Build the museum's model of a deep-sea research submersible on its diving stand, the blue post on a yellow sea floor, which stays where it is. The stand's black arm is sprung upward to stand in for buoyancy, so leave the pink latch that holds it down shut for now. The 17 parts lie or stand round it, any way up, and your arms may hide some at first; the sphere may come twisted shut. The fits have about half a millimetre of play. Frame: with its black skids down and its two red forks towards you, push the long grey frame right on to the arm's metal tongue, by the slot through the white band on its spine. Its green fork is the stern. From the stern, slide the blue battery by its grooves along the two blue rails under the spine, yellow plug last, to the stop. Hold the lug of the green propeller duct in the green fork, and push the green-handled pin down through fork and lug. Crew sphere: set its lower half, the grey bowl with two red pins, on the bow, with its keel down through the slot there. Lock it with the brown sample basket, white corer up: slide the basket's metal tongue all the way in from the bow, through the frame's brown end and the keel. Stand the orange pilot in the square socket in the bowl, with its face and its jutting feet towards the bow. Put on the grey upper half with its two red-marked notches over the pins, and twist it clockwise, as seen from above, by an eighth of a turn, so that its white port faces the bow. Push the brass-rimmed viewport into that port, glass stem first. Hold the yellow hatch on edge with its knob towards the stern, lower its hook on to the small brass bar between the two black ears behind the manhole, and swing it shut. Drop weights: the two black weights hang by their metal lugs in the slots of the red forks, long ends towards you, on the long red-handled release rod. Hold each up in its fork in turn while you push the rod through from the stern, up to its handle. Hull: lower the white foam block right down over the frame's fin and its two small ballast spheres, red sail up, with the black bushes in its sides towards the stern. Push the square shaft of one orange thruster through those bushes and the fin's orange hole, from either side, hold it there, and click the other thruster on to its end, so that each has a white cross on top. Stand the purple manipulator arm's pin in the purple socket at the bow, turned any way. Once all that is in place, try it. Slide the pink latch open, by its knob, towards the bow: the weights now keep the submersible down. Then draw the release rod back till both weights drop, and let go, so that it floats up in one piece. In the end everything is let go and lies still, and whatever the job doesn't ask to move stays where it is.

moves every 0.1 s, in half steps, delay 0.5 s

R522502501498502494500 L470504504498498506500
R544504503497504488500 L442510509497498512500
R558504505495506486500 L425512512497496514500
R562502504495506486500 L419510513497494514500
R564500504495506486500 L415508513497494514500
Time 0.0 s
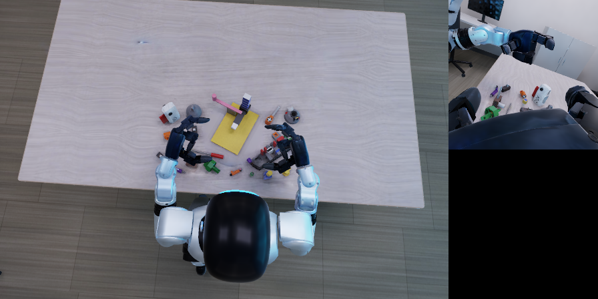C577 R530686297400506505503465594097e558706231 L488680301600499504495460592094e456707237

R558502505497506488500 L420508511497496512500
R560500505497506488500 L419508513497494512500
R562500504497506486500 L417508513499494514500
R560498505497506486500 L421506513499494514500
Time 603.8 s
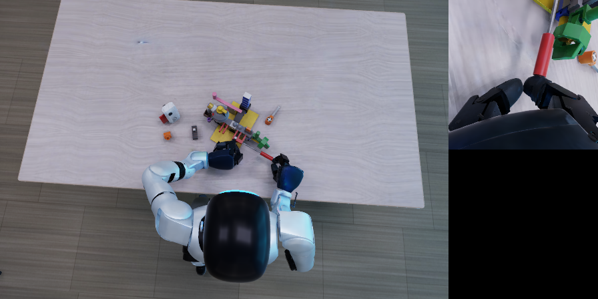C577 R547740295471579554521450584000e555703221 L509737309537545581591501459019e453692276

R494500502
R494500502
R492498504
R492498504
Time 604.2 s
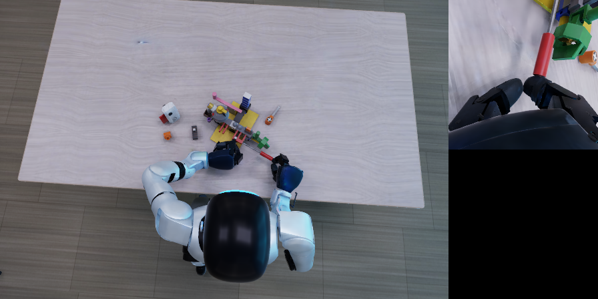C577 R547740295471579554522450584000e555703221 L509737309537545581591501459019e453692276

R492498504
R490498507
R490498507
R488498507
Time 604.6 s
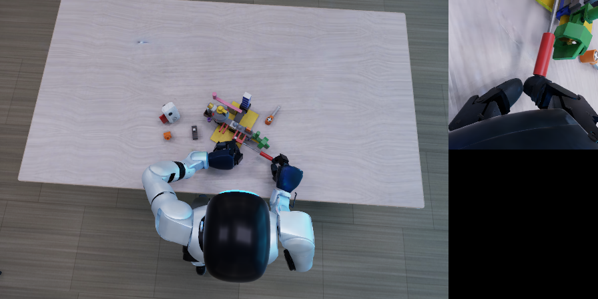C577 R547741295472579554522451584000e555703221 L509737309536545581591501459019e453692276

R486496507
R484496509
R482496509
R481494511
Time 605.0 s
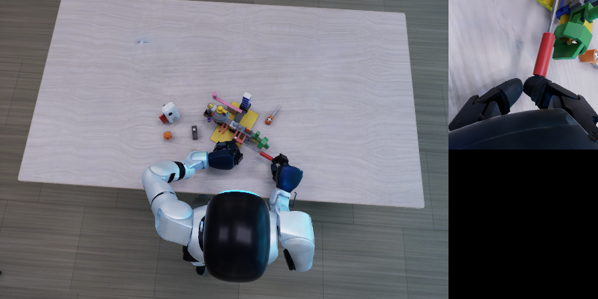C577 R547741295473580554522451584000e554703221 L509737309536545581591501459019e453692276

R478494509504496504500 L500500500
R500500500500500500500
L500500500
hold
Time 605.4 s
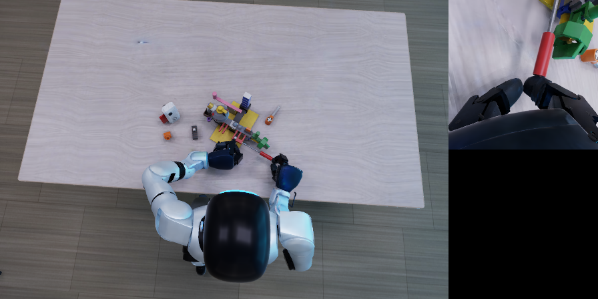C577 R546741295474580553522451584000e554704221 L508737309536546581591501459019e452692276

R496500502
R494500502
R496500502
R496500500
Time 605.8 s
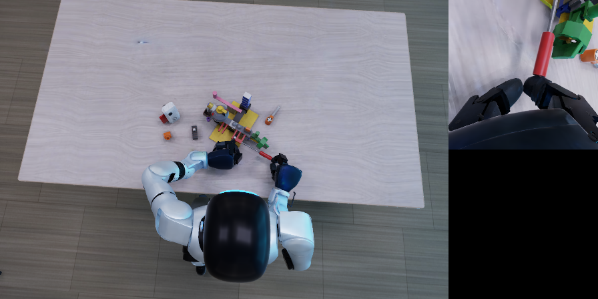C577 R546741295474580553523451584000e554704222 L508737310536546581591501459019e452692276

R498500500
L502498498
L502498496
L502496496
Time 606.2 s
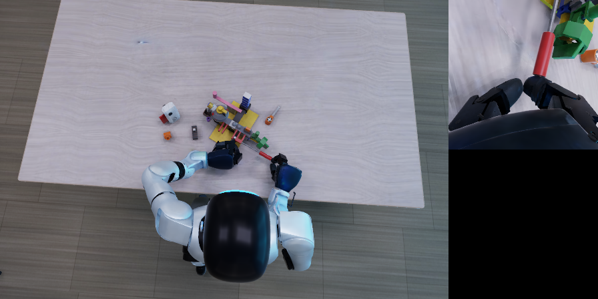C577 R546741295474580553523451584000e554704222 L508737310536545581591501459019e452692276

L502496496
L502496494
L504496494
L504494494
